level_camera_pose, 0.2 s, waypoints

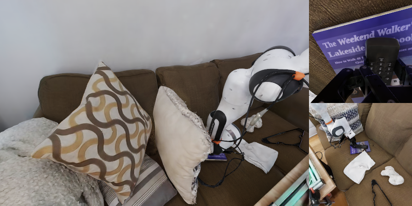R 410 824 705, 19 96 19, -94 13 30, 42. Camera 858, 4 57 82, 100 -6 0
R602706426519596519406513530042

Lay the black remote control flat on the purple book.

R602706426518596521406511531003
